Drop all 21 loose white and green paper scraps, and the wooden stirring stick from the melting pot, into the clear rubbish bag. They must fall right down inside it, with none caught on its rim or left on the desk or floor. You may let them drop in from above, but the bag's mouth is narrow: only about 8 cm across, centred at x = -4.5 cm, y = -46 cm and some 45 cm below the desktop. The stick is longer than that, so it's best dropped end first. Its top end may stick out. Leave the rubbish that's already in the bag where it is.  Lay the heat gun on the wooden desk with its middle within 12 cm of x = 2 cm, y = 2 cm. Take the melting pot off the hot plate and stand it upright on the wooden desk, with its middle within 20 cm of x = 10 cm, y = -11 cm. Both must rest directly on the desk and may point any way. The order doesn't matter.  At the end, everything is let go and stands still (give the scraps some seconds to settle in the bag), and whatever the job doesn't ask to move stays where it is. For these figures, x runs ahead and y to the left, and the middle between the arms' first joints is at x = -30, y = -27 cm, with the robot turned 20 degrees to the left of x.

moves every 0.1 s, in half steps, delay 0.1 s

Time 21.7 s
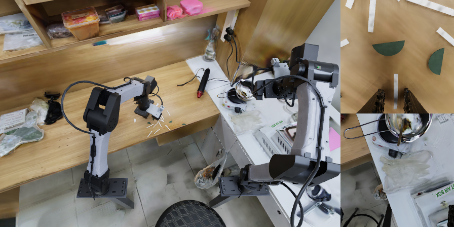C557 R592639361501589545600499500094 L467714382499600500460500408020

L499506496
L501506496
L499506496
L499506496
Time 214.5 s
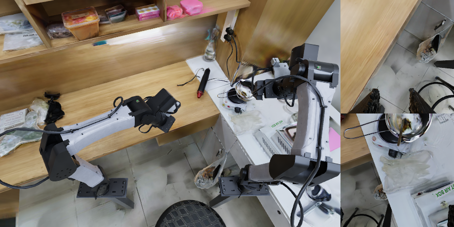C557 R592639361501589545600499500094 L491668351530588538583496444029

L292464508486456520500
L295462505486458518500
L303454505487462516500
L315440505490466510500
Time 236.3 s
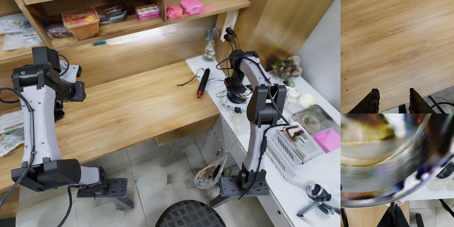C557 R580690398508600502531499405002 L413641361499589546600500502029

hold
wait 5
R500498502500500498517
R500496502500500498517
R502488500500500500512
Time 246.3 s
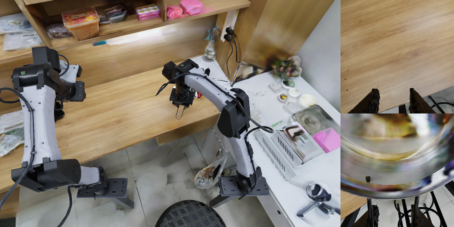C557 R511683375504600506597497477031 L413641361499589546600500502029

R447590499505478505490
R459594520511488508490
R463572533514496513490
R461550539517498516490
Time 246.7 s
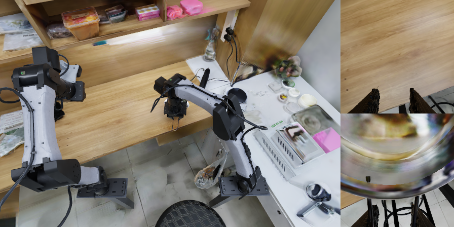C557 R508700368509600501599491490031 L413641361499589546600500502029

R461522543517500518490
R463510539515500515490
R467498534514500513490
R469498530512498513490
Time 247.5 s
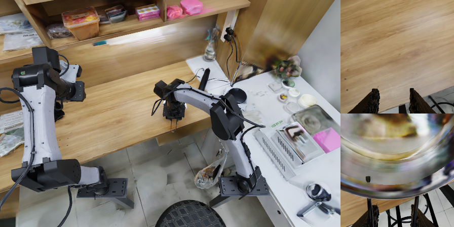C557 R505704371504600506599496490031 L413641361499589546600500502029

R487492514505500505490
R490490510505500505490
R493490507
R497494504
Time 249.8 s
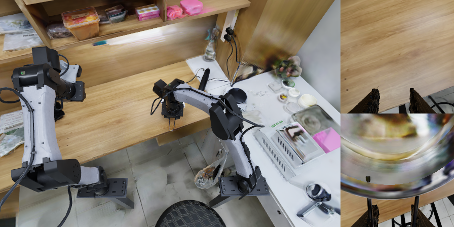C557 R502704373501600509600499490031 L413641361499589546600500502029

R503522495
R506526493
R507530493
R507530493
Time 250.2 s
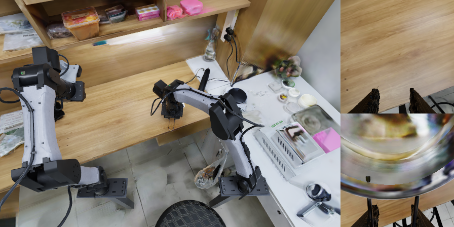C557 R502705374501600509600500490031 L413641361499589546600500502029

R506528493
R506530493
R505532495
R507534495
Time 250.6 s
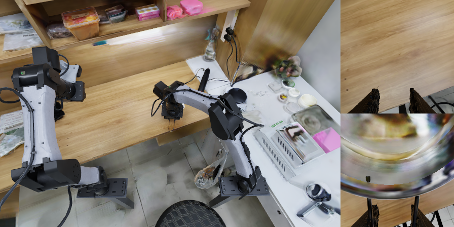C557 R502706374500599510600501490031 L413641361499589546600500502029

R508532491495500495490
R500500500500500500490
hold
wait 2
R500498500500500500540
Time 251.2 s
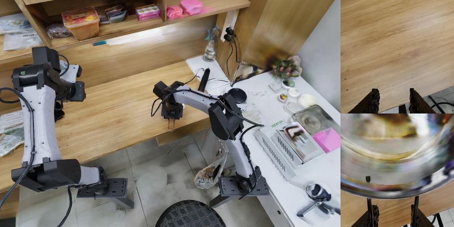C557 R502706374500599511600501490031 L413641361499589546600500502029

R500492500500500500540
R500466500500500500532
R502444498
R516404503498502498500
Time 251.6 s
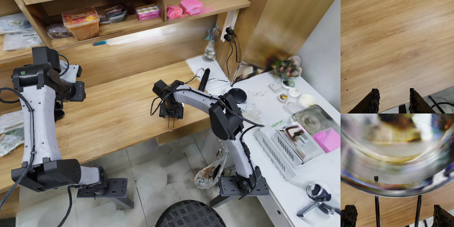C557 R499702377497599514599505490069 L413641361499589546600500502029

R536380503497504493500
R588406538502512492500
R638448575506520491500
R677494604508526489500
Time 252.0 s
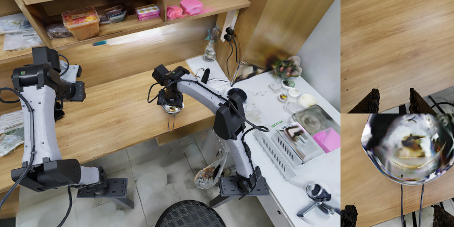C557 R503683385491597522598512487069 L413641361499589546600500502029

R679522620510528490500
R660534627515524495500
R638528632522520500500
R630528635524518503500
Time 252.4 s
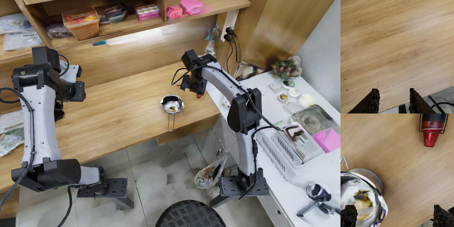C557 R532682405496595531595513471069 L413641361499589546600500502029

R627532638524516505500
R595566626518512504500
R560600616511506504500
R520620584
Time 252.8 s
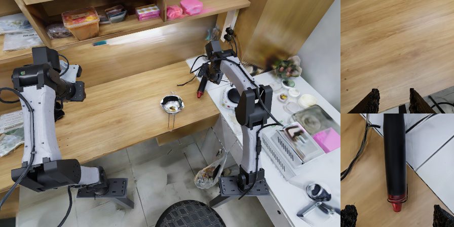C557 R551681422499590543591519462069 L413641361499589546600500502029

R494618560497496504500
R486586538497496504500
R488558528
R488544518
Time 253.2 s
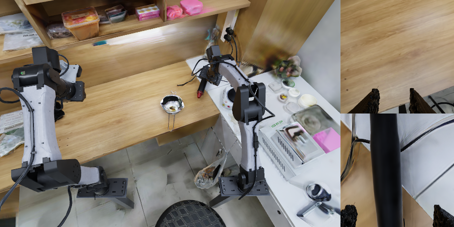C557 R553693430499590544591520462069 L413641361499589546600500502029

R491544514
R492548509495498503500
R492548509495498503500
R493550507493496503500
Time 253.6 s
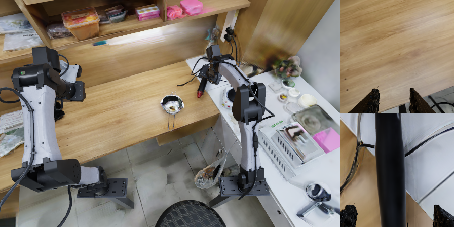C557 R553692432498589546590521463069 L413641361499589546600500502029

R493550505494496501500
R493548503492498500500
R496534501
R498514500
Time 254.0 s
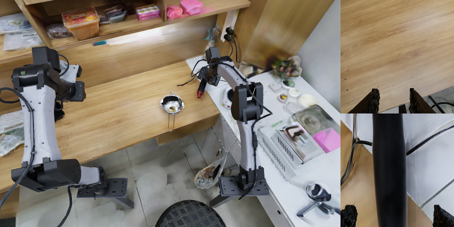C557 R552698432497590543591520463069 L413641361499589546600500502029

hold
R500490502
R502492500
R502492500
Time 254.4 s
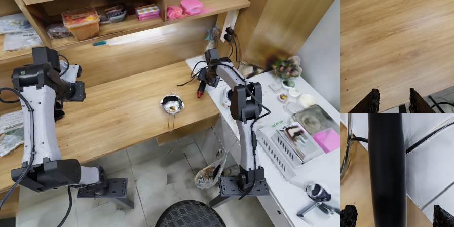C557 R552699432497590543591520464069 L413641361499589546600500502029

R500496498
R500496498
R500496498
R500496498
R500496498
R500496498
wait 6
R500502500
R497508504500498500500
R493522513500494500500
R487538522500492500500
R486558528500490500500
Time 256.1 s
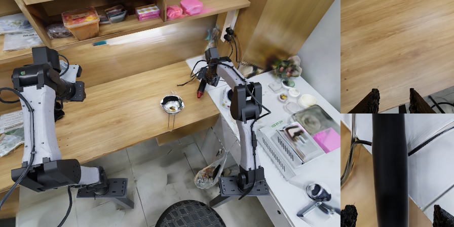C557 R551697433496590544591521464069 L413641361499589546600500502029

R488582528496492499500
R491588525494492499500
R490576527498494500500
R492552521
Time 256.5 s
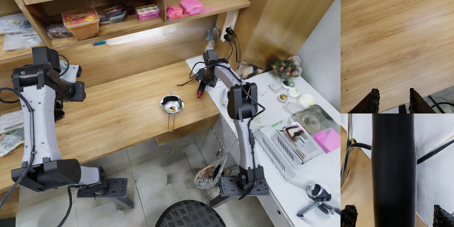C557 R550706437496591542592520466069 L413641361499589546600500502029

R492534519
R495526515
R495528513
R496532509
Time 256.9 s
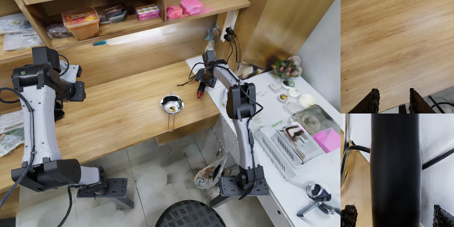C557 R550706438495590543592521466069 L413641361499589546600500502029

R494532507
R494532507
R497530505
R499520504
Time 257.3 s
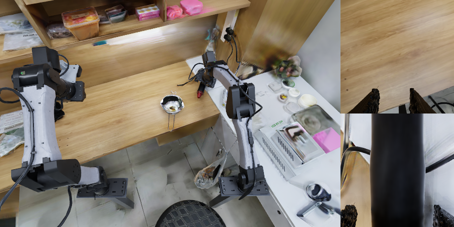C557 R550709439495590544592521467069 L413641361499589546600500502029

R500514502
R500514498
R499514496
R501514494
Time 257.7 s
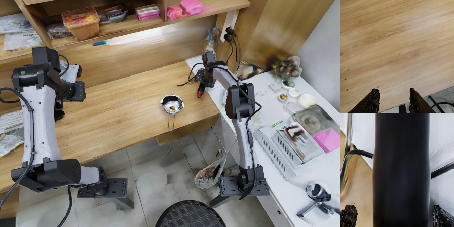C557 R549709440494589545592522468069 L413641361499589546600500502029

R501514494
R506510493494502499460
R506506493496500499460
R506504493496500499460
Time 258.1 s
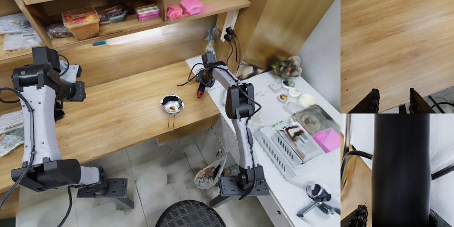C557 R550710440495589545592521468035 L413641361499589546600500502029

R502500490496500501466
R500500490496500501466
R500500490496500501466
R500500490
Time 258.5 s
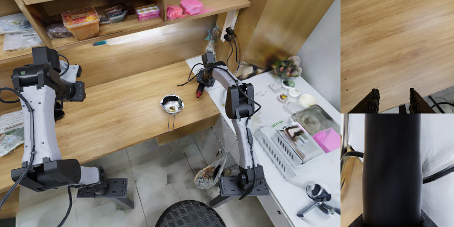C557 R550710440495589545592521468035 L413641361499589546600500502029

R500500490
R500500490
R500500492
R500500492
R500500492
R500498492
R499498494
R499498494
R499498494
R499498494
R499498494
R500494492
R500490490
R501464484
R503438476
R504394462
R504352450
R470334439504496499490
R433318439515490499490
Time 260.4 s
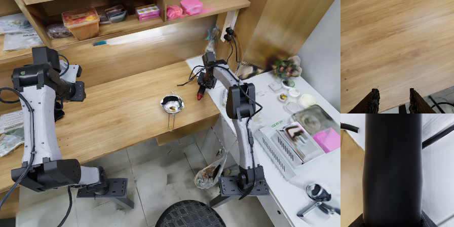C557 R550707430495595531593516467034 L413641361499589546600500502029

R390332441522484502490
R359366430522480502490
R352404425518482502490
R364426427516484501490
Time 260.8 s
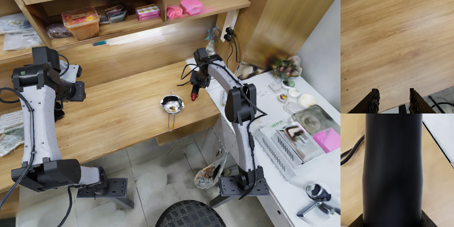C557 R530695417490595530596517480034 L413641361499589546600500502029

R376428436518488504490
R381418443522490504490
R378406446523490507490
R374402446525490507490
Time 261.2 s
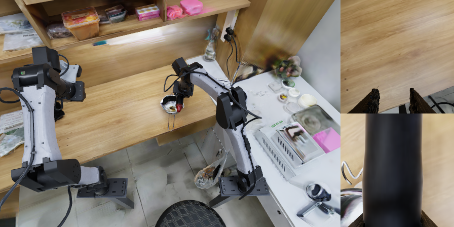C557 R509698403487596524598515491034 L413641361499589546600500502029

R368402444525490509490
R363410443523488509490
R362426445523488509490
R368452448519490506490
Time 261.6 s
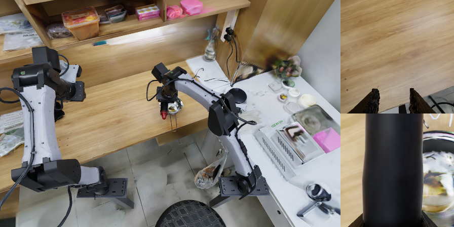C557 R485690390480595526598520503034 L413641361499589546600500502029

R392510468514494503490
R412550490512500500490
R445570517514504501490
R459566543517508506490
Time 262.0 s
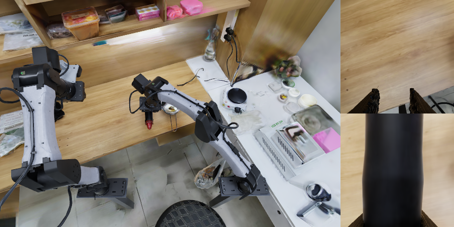C557 R470702379482596520598517511034 L413641361499589546600500502029

R464532556524510511490
R461508559527508516490
R466486554527508516490
R474482548524508511490
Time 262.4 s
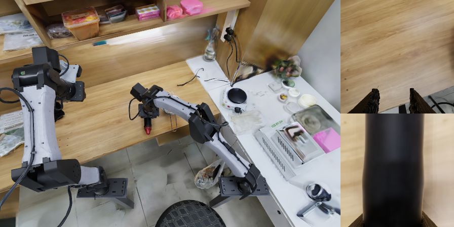C557 R468711381481596521598517510034 L413641361499589546600500502029

R479480543521508508490
R484478540521508508490
R484476540521508508490
R484474538521508508490
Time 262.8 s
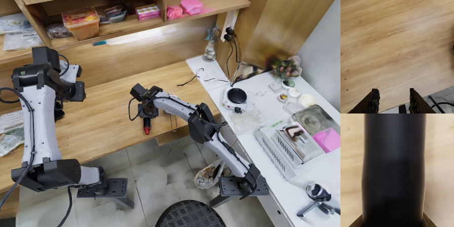C557 R467712382480596522598518510033 L413641361499589546600500502029

R484474538519506508490
R485476534517506508490
R489478526515504507490
R490478520511504506490
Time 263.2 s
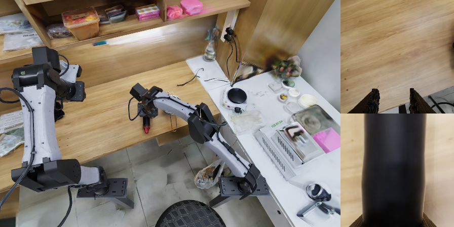C557 R467712385480594527598518509033 L413641361499589546600500502029

R491480513507502506490
R497482505
R497484504
R498484502
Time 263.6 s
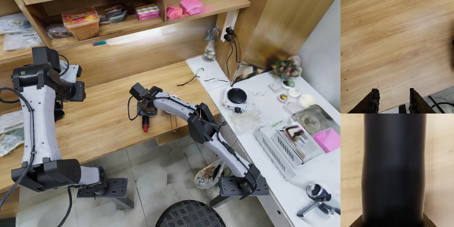C557 R466711386479593530598520508033 L413641361499589546600500502029

R498486502
R498486502
R498486502
R498486502
R498486502
R498486502
R498486502
R498488502
R500490500
R500494498
R502494498
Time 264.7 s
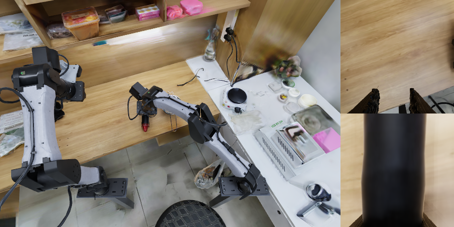C557 R465710387478593530598520508033 L413641361499589546600500502029

R502494498
R502494498
R502500498
R502508498
R502512498
R502522498
R500526500
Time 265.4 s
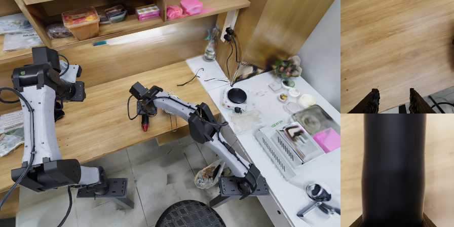C557 R466710387478593530598520508033 L413641361499589546600500502029

R500526500
R500526500
R500530500
R500534500
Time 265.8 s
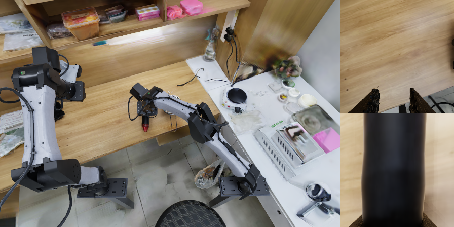C557 R466711387478593530598521508033 L413641361499589546600500502030

R500540500
R500546500
R500548500
R502546498
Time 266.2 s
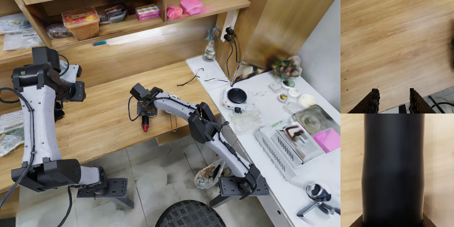C557 R465712387477592531597522508032 L413641361499589546600500502030

R502542498
R502542498
R502542498
R502542498
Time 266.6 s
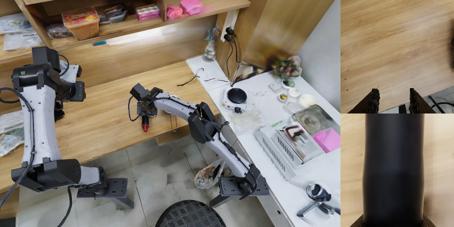C557 R465712387477592531597522508032 L413641361499589546600500502030

R503542496
R500500500500500500490
R500500500
hold
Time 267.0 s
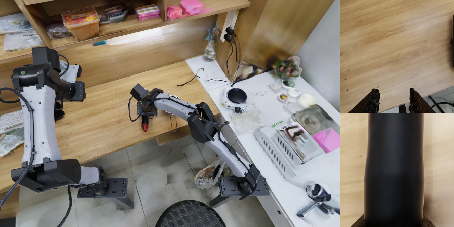C557 R465712387476592532597523508031 L413641361499589546600500502030

hold
R502496498500500500540
R503492496500500500540
R511468486498500498532
R529454469495500493500
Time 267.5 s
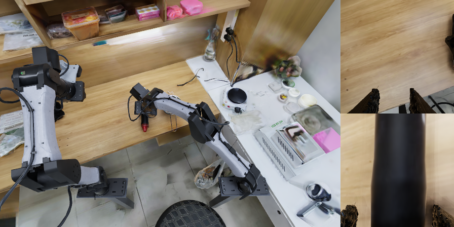C557 R463711388473590534596525509069 L413641361499589546600500502030

R545406452495500493500
R558360438495500493500
R596336432498502491500
R635342430498502487500
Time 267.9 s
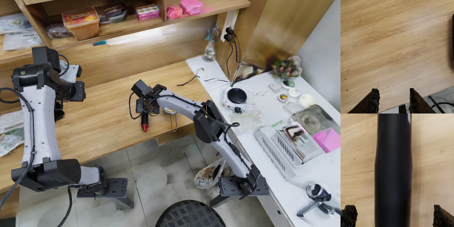C557 R469694384472589535596527509069 L413641361499589546600500502030

R682382431496504481500
R703416446497504477500
R717438459497506473500
R716444461498504471500
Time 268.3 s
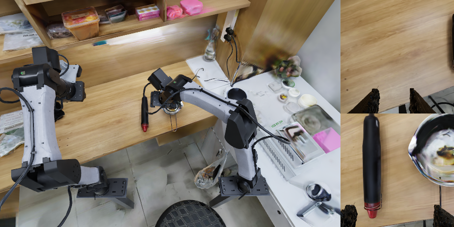C557 R496675377476589538597524505069 L413641361499589546600500502030

R709440455497500473500
R709438449497498473500
R709438445495496473500
R706442440493494472500
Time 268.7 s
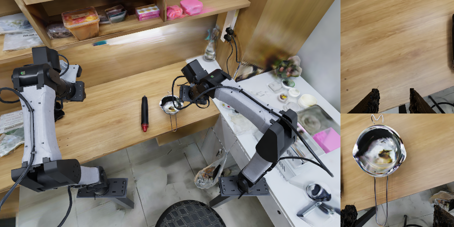C557 R524663375483588544598519501069 L413641361499589546600500502030

R703448435491494472500
R698454430487492473500
R687458426485488474500
R674460425482486478500
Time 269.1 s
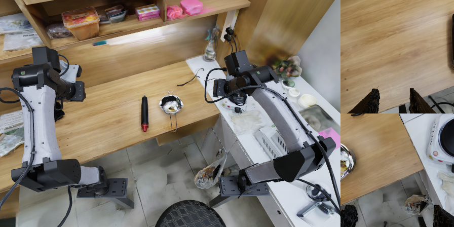C557 R563649371497586550599508493069 L413641361499589546600500502030

R647458430483482484500
R621454437486480489500
R577466442487476493500
R545476450486476497500
